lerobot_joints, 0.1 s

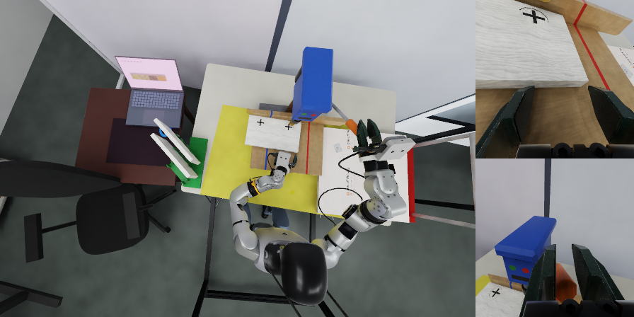R joints -119 -48 22 35 61 68 -13, 430 -133 453, 98 20 -5, 21 -98 8, 17. L joints -61 25 -39 -3 -92 26 56, 386 -30 115, 80 -37 -46, -22 -91 35, 59. Camera 234 196 884, 13 2 -99, 12 -99 0
{"right_j1.pos": -118.5, "right_j2.pos": -48.0, "right_j3.pos": 21.9, "right_j4.pos": 35.2, "right_j5.pos": 60.6, "right_j6.pos": 67.6, "right_j7.pos": -12.6, "right_grip.pos": 21, "left_j1.pos": -61.0, "left_j2.pos": 25.1, "left_j3.pos": -39.3, "left_j4.pos": -2.5, "left_j5.pos": -91.6, "left_j6.pos": 26.3, "left_j7.pos": 55.5, "left_grip.pos": 74}

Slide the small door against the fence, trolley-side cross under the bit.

{"right_j1.pos": -118.5, "right_j2.pos": -48.0, "right_j3.pos": 21.9, "right_j4.pos": 35.2, "right_j5.pos": 60.6, "right_j6.pos": 67.6, "right_j7.pos": -12.6, "right_grip.pos": 20, "left_j1.pos": -65.0, "left_j2.pos": 25.6, "left_j3.pos": -38.7, "left_j4.pos": 3.6, "left_j5.pos": -92.4, "left_j6.pos": 28.8, "left_j7.pos": 53.0, "left_grip.pos": 74}
